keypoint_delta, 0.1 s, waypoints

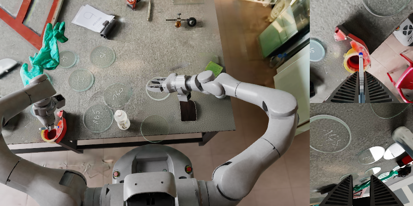R -20 1198 507, -72 64 25, -53 -29 -79, 41. L -523 1220 288, -23 94 -23, 70 -1 -72, 11. Camera 1366, 0 95 32, 100 0 0

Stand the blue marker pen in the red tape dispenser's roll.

R500500501500501503496498496 L464501484499498498509498478
